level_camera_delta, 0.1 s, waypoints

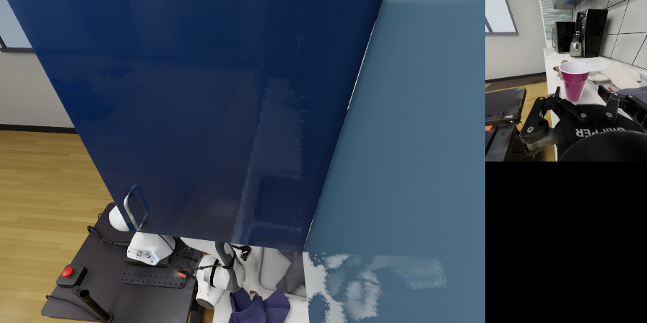R -13 1023 634, 35 22 91, 93 0 -36, 88. Camera 1111, 0 65 76, 100 0 0

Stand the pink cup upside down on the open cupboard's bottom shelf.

R513526543499499500500
